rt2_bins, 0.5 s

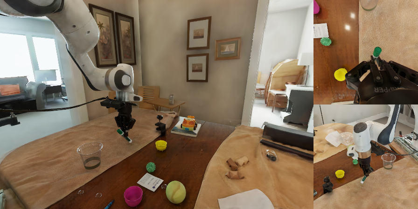R 548 197 82, -14 -11 -98, -21 97 -7, 16. Camera 204 -449 435, 63 73 -27, 75 -66 -1

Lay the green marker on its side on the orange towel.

0 134 184 126 139 65 114 254
